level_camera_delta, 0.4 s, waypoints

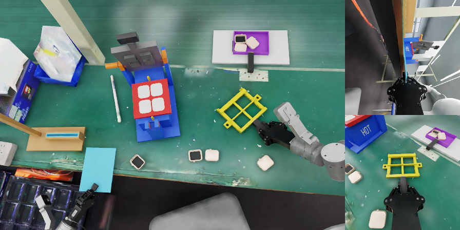R 203 838 262, -50 64 58, 76 0 65, 20. L -363 855 78, 54 0 84, 0 -100 0, 3. Camera 857, -11 93 35, 99 12 0

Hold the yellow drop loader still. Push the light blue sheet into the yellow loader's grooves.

R499480499500498500480 L503480498500501500497
